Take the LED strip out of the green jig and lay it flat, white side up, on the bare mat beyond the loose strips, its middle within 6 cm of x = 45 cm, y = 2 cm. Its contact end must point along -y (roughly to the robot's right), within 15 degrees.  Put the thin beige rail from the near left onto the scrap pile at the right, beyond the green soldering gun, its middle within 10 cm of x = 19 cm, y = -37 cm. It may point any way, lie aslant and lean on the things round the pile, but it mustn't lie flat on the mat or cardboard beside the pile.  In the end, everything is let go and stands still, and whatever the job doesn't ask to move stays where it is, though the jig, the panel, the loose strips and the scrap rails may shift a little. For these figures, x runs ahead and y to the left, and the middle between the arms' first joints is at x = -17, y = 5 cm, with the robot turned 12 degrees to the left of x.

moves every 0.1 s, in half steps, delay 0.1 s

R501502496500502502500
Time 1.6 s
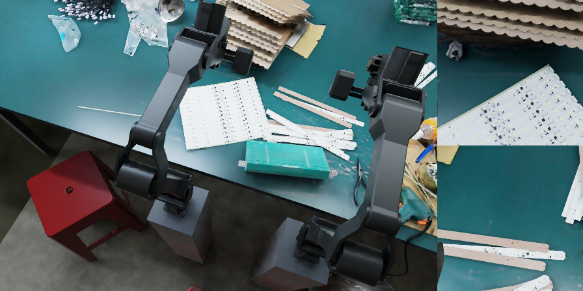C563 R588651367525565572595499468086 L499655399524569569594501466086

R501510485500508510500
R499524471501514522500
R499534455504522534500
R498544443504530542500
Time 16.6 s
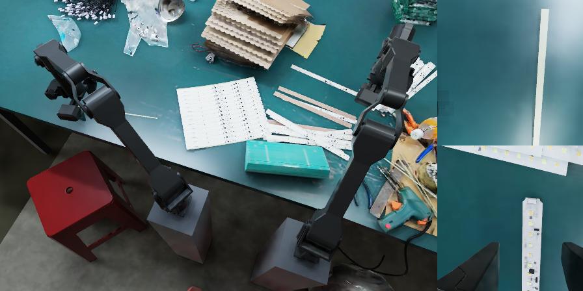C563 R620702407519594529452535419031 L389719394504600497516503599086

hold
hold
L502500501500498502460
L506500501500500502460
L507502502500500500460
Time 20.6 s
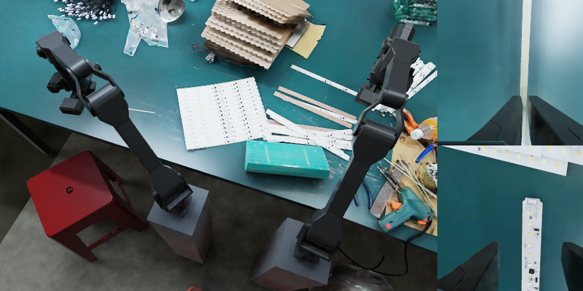C563 R620702407519594529452535419031 L393713395504600497516502599003

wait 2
L506498507
L526498521
L554496543500504500498
L582494558500506500498
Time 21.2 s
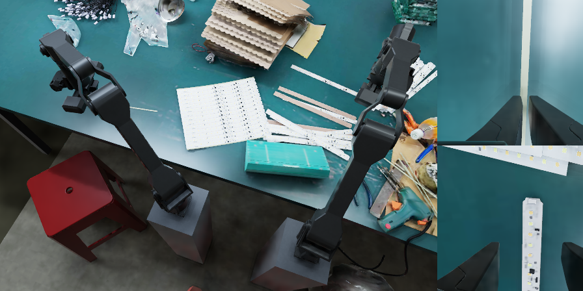C563 R620702407519594529452535419031 L400712401504600497518502598003

L609492568500506500498
L635490572500508500498
L657490571500508500498
L678490564500510500498
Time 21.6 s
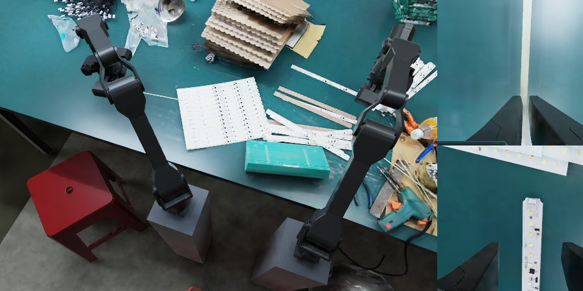C563 R620702407519594529452535419031 L428710415502600496523503597003

L695488549500510498498
L707488532500510500498
L717488511500510500498
L716488491500510500498
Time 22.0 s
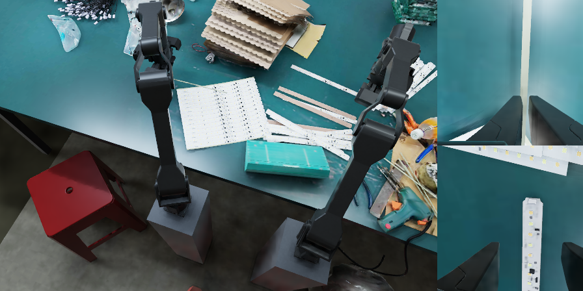C563 R620702407519594529452535419031 L464708420501600495530504595003

L711488469500510500498
L702488449500510500498
L687490432500510500498
L666490423500510500498
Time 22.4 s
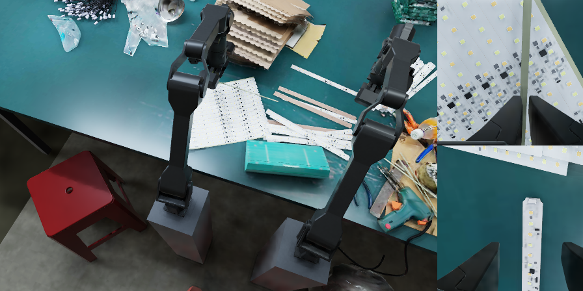C563 R620702407519594529452535419031 L504706411499600495537505593003

L646492415500508500498
L625494414500506500498
L602494420500506500498
L577494434500506500498
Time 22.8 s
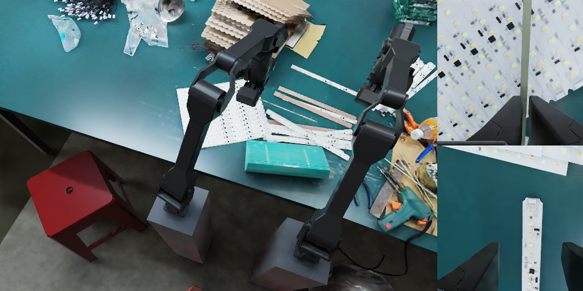C563 R620702407519594529452535419031 L530704394498600496541505591003

L554496450
L529498468
L511498487
hold
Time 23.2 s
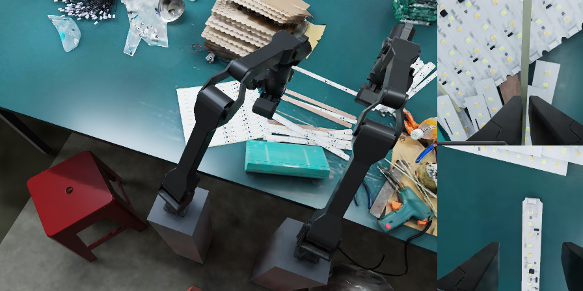C563 R620702407519594529452535419031 L537704387497600496543505590003

hold
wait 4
R487498497499498502500
R447500486496494509500
R398496471493490520500
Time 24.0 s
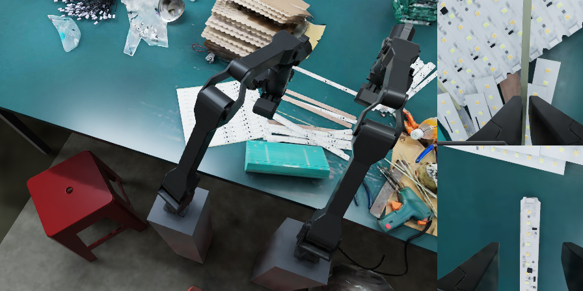C563 R614702405514595528453531418031 L537704387497600496543505590003

R359496452488488528500
R337492432485488532500
R335494413481488533500
R343494402479488532500
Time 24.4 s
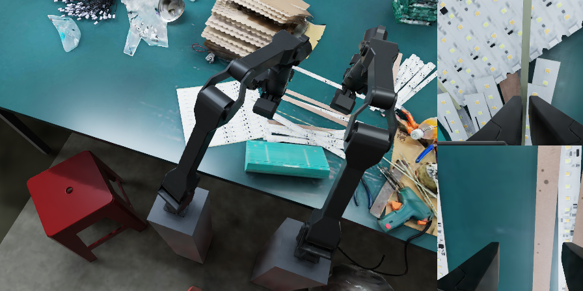C563 R586700393494598519455515412031 L537704387497600496543505590003

R365496403479490526500
R399496415482492521500
R439498445489496513500
R476500477495498505500
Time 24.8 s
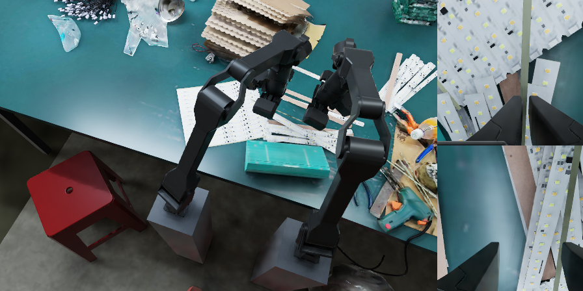C563 R564698377479597507459498409031 L537704387497600496543505590003

R497500495
hold
hold
hold
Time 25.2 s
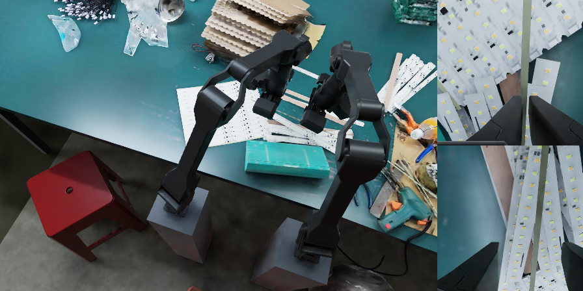C563 R564699376479597507459497409031 L537704387497600496543505590003

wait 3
R498504500500500500489
R496508499500502500489
R498510499
R496510499
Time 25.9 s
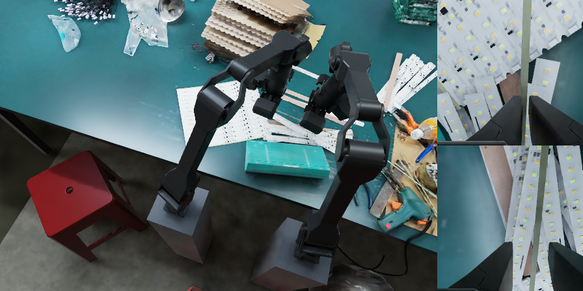C563 R563700376479597507458497409021 L537704387497600496543505590003

R496508499
R498508500
R498510500
R498508499
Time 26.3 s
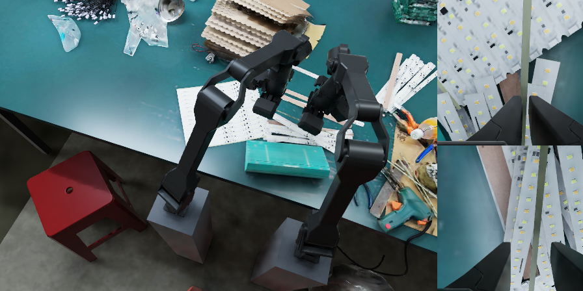C563 R563702376479597507458498409020 L537704387497600496543505590003

R496510499
R496510499500502500500
R498508500
R498510499
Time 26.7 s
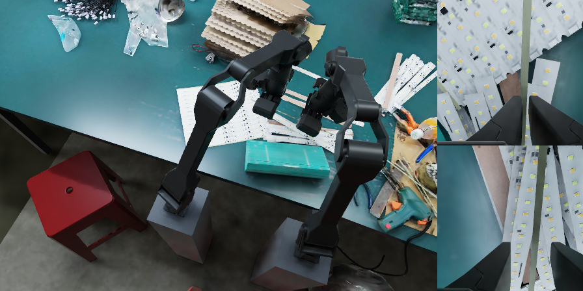C563 R562703376479597507457497410020 L537704387497600496543505590003

R496508499
R500506498
R500502498500500500480
R500500500502500500480
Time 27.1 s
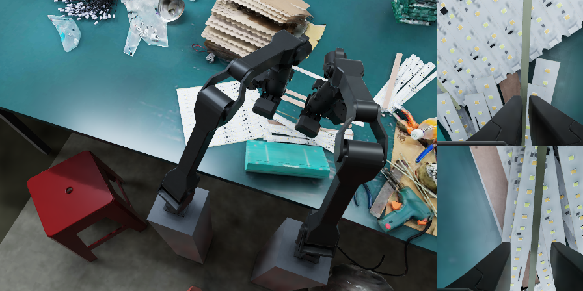C563 R562704376479597507457498410006 L537704387497600496543505590003

R500500500500500500494
hold
hold
hold
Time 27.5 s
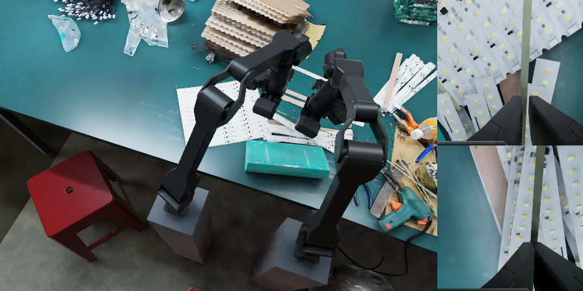C563 R562704376479597508457498410000 L537704387497600496543505590002

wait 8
R500500500500500500514
R500500500500500500514
R500498500502500500513
hold
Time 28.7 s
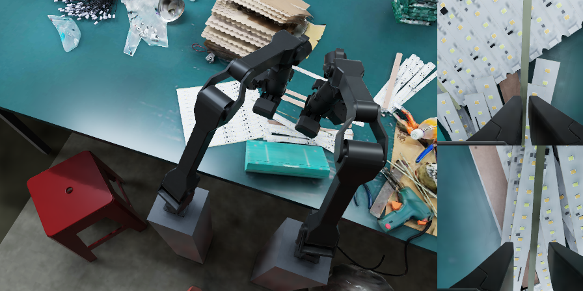C563 R562704375479597508457498410014 L537704387497600496543505590002

hold
hold
hold
R500504500
R500508500
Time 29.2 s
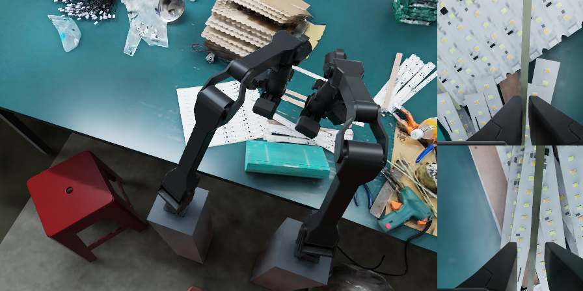C563 R562705376479597508457498410014 L537704387497600496543505590002

R500508498
R499510496
R500510498
R500506500498502500500
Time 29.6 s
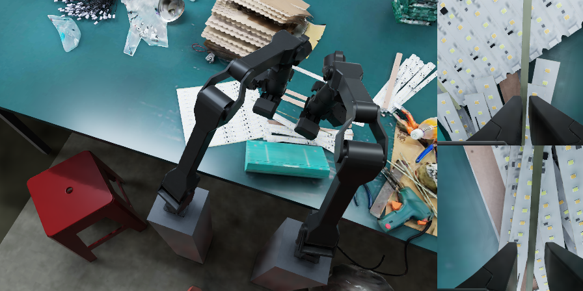C563 R562706375479597508457498410014 L537704387497600496543505590002

R500502500498502500486
R500500500500500500486
R500500500
hold
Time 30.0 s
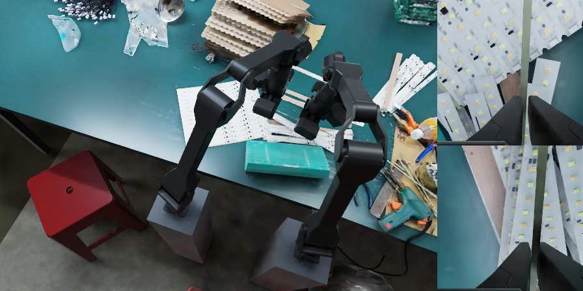C563 R562706375479597508457498410002 L537704387497600496543505590002

hold
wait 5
L500500500500502500520
L500500500500502500520
L500496500500500500517
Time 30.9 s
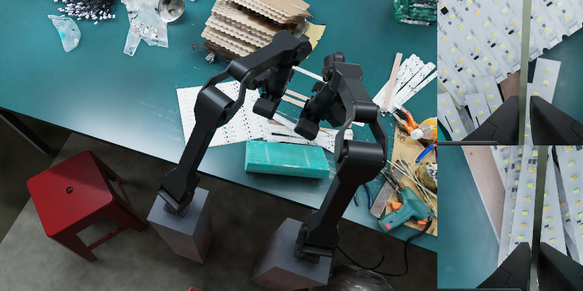C563 R562707375479597508457498410002 L537704387497600496543505590025

L500496500
L487480499
L475462500
L466442502500502500513
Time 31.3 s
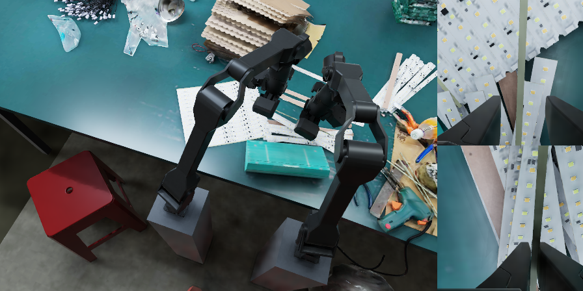C563 R562707375479598508457498410002 L535699388498600497543504590022

L459432500500502500513
L475458498500500500506
L493486498
hold
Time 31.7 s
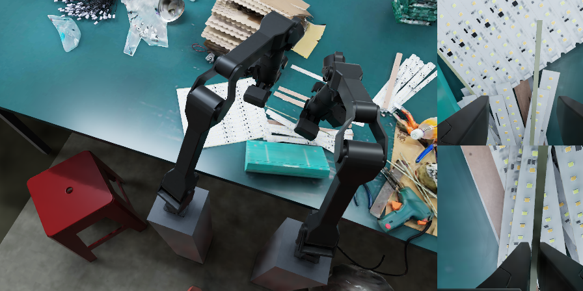C563 R562707375479598508457498410002 L530691387498600496543504590034

hold
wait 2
R510500500500502500498
R541500498499508496498
R583498494499514494498
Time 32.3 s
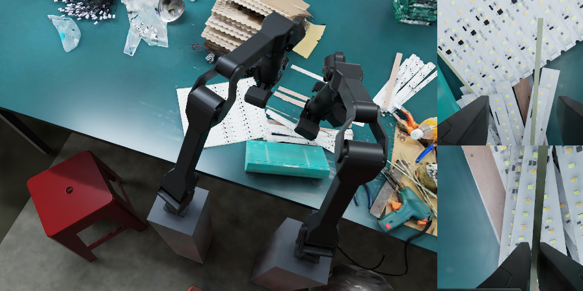C563 R567706375480598508454498411002 L530691387498600496543505590034

R622494485498522490498
R651494468495526489498
R671492448495530487498
R679492426493534487498
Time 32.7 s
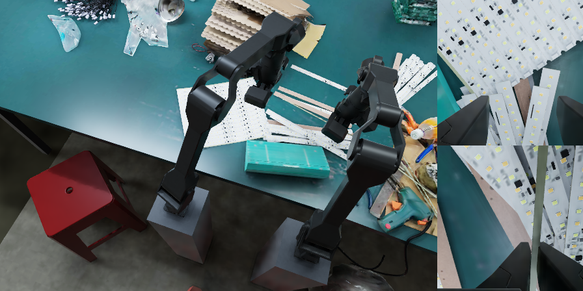C563 R593705369488599509440500420002 L530691387497600496543505590034

R680490403489536488498
R669490381487534489498
R651488367487532491498
R627488362488532493498
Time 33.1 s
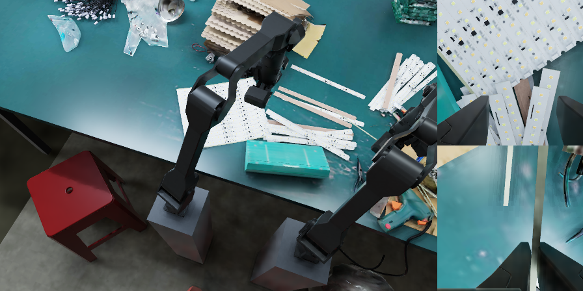C563 R630703343498600502421500439002 L530691387497600496543505590034

R601488366488528495498
R576492381489522497498
R550494410492516500498
R528496446496510499498
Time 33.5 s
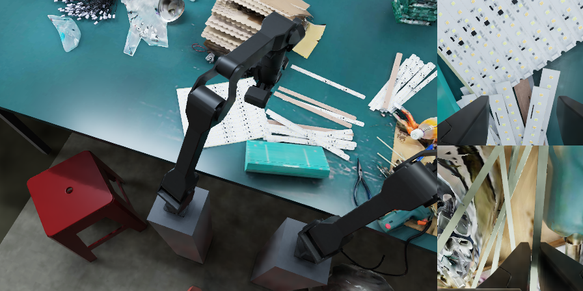C563 R644701322500600496413498451002 L530691387497600496543505590034

R509500477
R501500496
hold
hold
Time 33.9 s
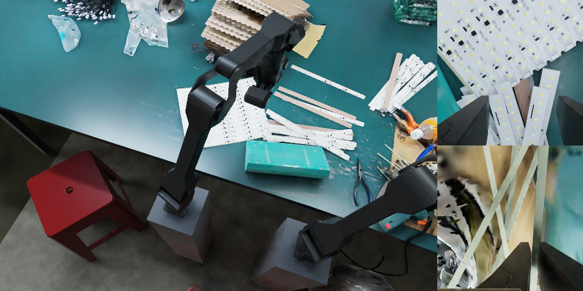C563 R645701320500600495413498452002 L530691387497600496543505590034

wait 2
R500512498
R500524500
R498530499
R498530499
R498530499499500502498
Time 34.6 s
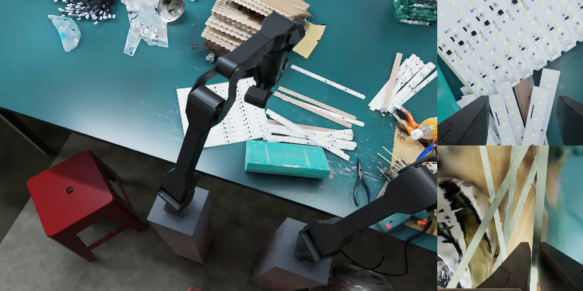C563 R644706320500600495413498452002 L530691387497600496543505590034

R500528500
R498518500
R498506500
R498500500500500500514
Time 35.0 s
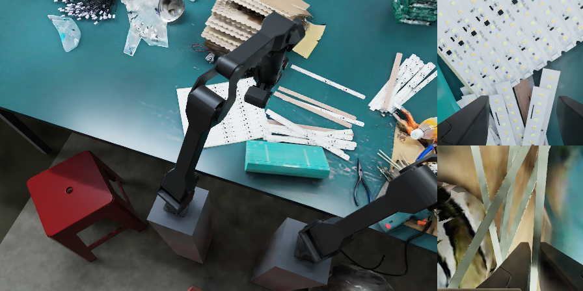C563 R644710320499600495413497452003 L530691387497600496543505590034

R498500500500500500513
R500498498500500500511
R500496500
R499480502
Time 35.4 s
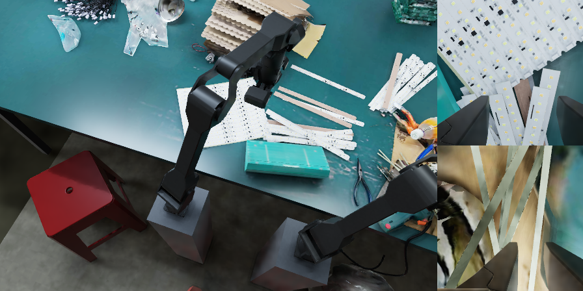C563 R644709320500600495413497451013 L530691387497600496543505590034

R495466503
R493444506
R489430507
R487418507500500500526
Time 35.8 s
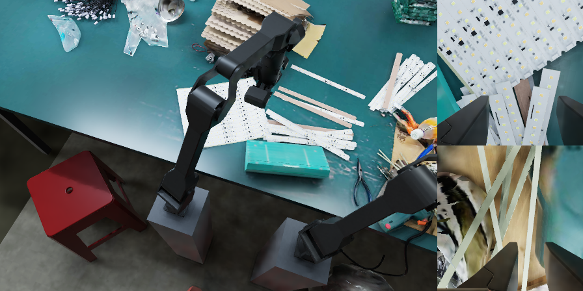C563 R643697321500600495413497451020 L530691387497600496543505590034

R487414507500500500526
R493448504500502500513
R497482503
hold
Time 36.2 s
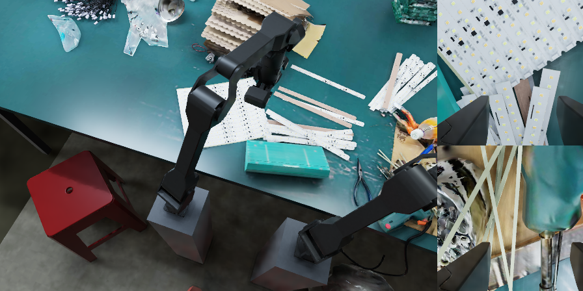C563 R642688322500600495412497452040 L530691387497600496543505590034

hold
hold
hold
hold
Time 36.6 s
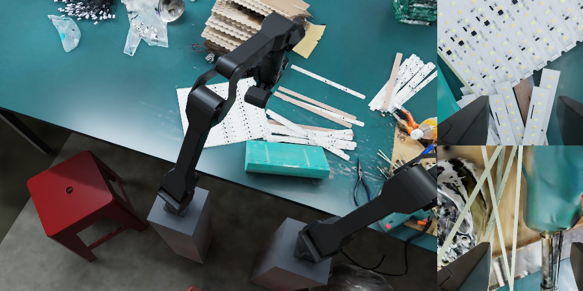C563 R641688322500600495412497452040 L530691387497600496543505590034

hold
hold
hold
hold
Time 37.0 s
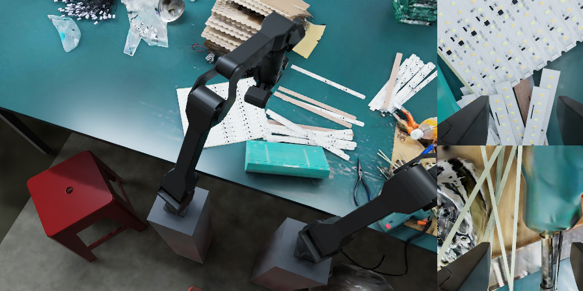C563 R641688322499600495412497452040 L530691387497600496543505590034

hold
hold
hold
hold
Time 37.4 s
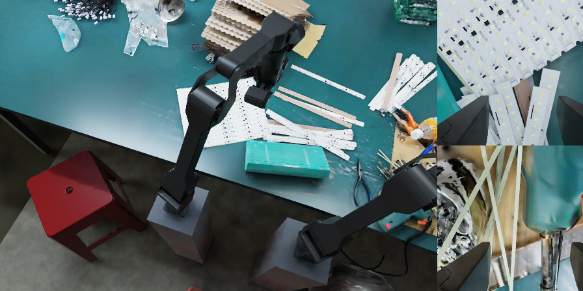C563 R641688322499600495412497452040 L530691387497600496543505590034

done
